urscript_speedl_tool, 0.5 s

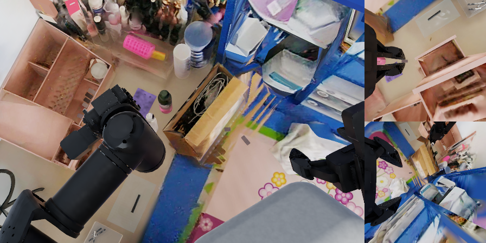R 257 903 172, -24 84 49, 91 2 41, 92. L -117 1123 240, 7 100 6, -60 0 80, 9. Camera 1138, 0 97 22, 100 0 0

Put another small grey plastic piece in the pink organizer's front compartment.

speedl(in_tool([0.000, 0.000, 0.000, 0.00, 0.00, 0.00]), a=5) # right
rq_move(0) # right
speedl(in_tool([0.002, 0.003, -0.019, 0.01, 0.12, 0.11]), a=5) # left
rq_move(255) # left
